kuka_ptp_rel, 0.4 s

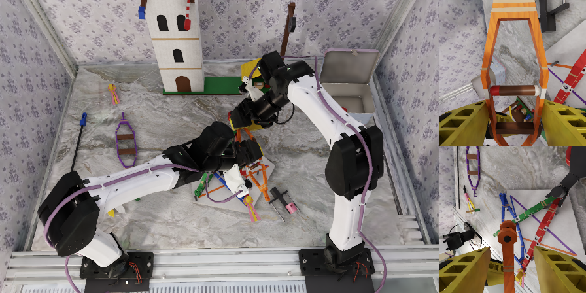R joints 23 112 104 -70 -36 7, 342 -52 179, -9 60 -79, 31 -74 -60, 48. L joints -54 90 60 -8 11 109, 247 -74 167, 32 -73 -60, -7 62 -78, 54. Camera -152 2 953, 49 1 -87, -1 -100 -2

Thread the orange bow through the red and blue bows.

R: PTP_REL {A1 -0.05, A2 0.02, A3 0.05, A4 -0.07, A5 -0.01, A6 -0.04}
R: GRIP(48.9)
L: GRIP(13.8)
